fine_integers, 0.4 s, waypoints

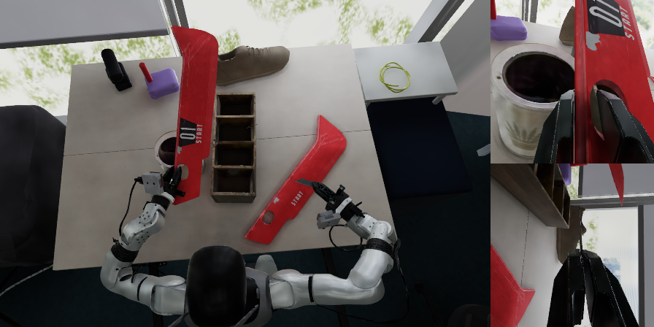R 270 -253 217, 74 63 -22, 23 7 97, 2. L 342 149 206, 92 -30 -26, -22 -93 31, 19. Camera 47 -48 1059, 34 -1 -94, -5 -100 -1
27026,-25293,21718,9857,19012,15908,180,34245,14897,20623,22227,143,16228,1850

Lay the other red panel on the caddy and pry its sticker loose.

28461,-24159,20992,9694,19391,15597,0,33979,4502,17956,22902,520,14796,0
